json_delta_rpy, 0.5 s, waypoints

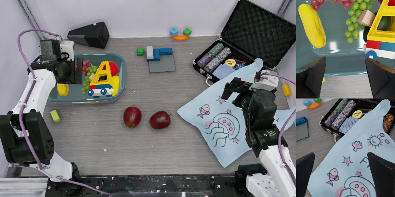R 302 -295 218, 97 -10 -23, -15 -96 -23, 85. L 395 335 156, 60 -2 -80, -6 -100 -2, 65. Camera -172 14 970, 50 2 -87, 0 -100 -2

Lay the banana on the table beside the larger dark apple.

{"right": {"position": {"x": 0.1, "y": 0.0, "z": 0.3}}, "left": {"position": {"x": 55.6, "y": 91.4, "z": -36.9}, "rotation": {"roll": -1.2, "pitch": 0.0, "yaw": 17.3}, "grip": 0.76}}
